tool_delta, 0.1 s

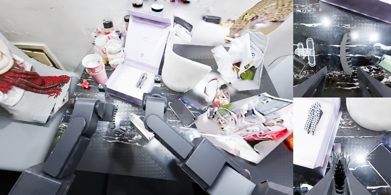R 40 523 292, 7 80 60, 99 1 -14, 19. L -177 532 224, 2 96 29, 100 1 -10, 54. Base. Camera 614, 0 87 50, 100 0 0

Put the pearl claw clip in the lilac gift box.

R494495475502516502493 L500500500500500500501
